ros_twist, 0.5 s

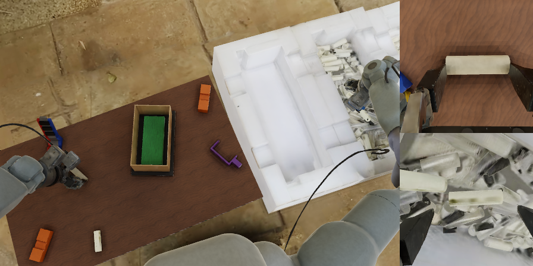R 453 -712 155, 13 -23 -96, 87 50 0, 90. L 459 308 184, 13 -22 -97, -84 -54 1, 63. Camera 98 -5 1447, 29 -9 -95, -29 -96 0

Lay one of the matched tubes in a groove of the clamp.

right_twist: {linear: {x: 0.000, y: 0.000, z: 0.000}, angular: {x: 0.00, y: 0.00, z: 0.00}}
right_gripper: {position: 0.090}
left_twist: {linear: {x: 0.042, y: 0.018, z: 0.065}, angular: {x: -0.02, y: -0.07, z: 0.22}}
left_gripper: {position: 0.022}
